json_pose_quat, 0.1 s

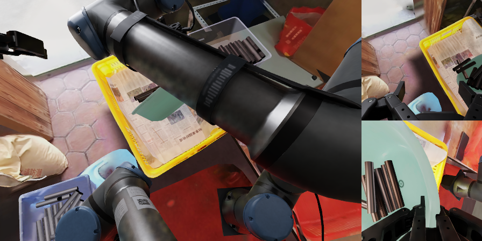R 401 -20 251, -39 -37 -84, -62 -57 54, 10. L 381 320 441, 49 1 -87, -1 -100 -2, 87. Camera 79 0 752, 38 -5 -92, -6 -100 3
{"right": {"position": [0.401, -0.020, 0.251], "rotation": [0.259, 0.879, -0.386, -0.110], "gripper": 0.010}, "left": {"position": [0.381, 0.320, 0.441], "rotation": [0.007, -0.967, 0.005, -0.256], "gripper": 0.087}}

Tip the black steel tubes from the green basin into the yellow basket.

{"right": {"position": [0.391, -0.029, 0.258], "rotation": [0.283, 0.871, -0.381, -0.124], "gripper": 0.000}}
